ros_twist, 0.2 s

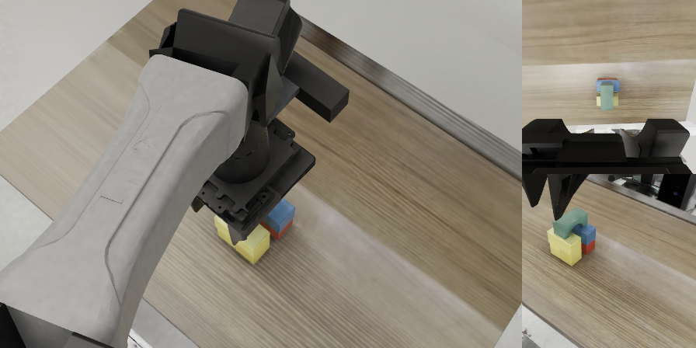R 208 82 132, 9 0 -100, -3 -100 0, 50. Camera 49 -107 750, 33 28 -90, 64 -77 0

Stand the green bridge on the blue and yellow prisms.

finished: true
